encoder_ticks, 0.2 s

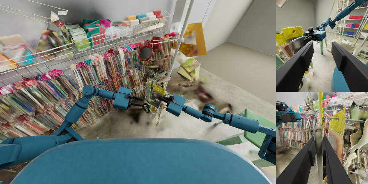R joints 132 -47 12 94 -137 -18 10, 470 -164 724, 55 83 -1, 83 -55 0, 10. L joints -110 -90 125 -102 -81 69 56, 399 -13 771, -18 -97 -15, -98 18 0, 36. Torso joints 37. Base. Camera 63 2 1268, 65 0 -76, -1 -100 0
3551,1512,2185,3114,491,1838,2159,10,798,1029,3474,889,1130,2830,2687,36,37,0,0,2048

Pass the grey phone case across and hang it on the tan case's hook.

3554,1511,2182,3111,490,1837,2162,0,798,1029,3474,889,1130,2830,2687,36,37,0,0,2048
